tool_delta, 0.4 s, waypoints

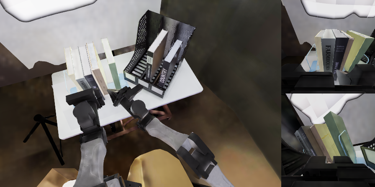R -157 660 340, -70 -18 69, 58 43 70, 0. L -228 614 294, -32 21 92, 94 -1 33, 60. Camera 744, 0 90 44, 100 0 0

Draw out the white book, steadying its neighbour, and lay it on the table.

R491502516497500500500 L508500519499501500499
